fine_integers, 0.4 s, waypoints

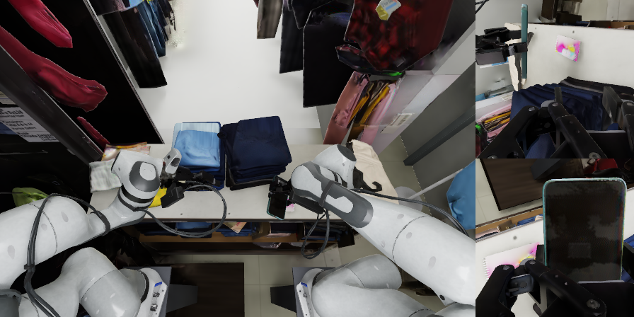R 301 -183 189, -11 46 -88, 27 87 42, 79. L 333 63 254, 1 -79 -61, 0 61 -79, 48. Camera -6 -32 1081, 48 1 -88, 0 -100 -1
30107,-18319,18905,-3504,-28678,-6886,7905,33291,6266,25418,-139,28100,-13786,4815

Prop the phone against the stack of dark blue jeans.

28954,-9156,19447,-304,-28590,-8121,3834,33329,2251,23684,-16,27750,-14710,4795
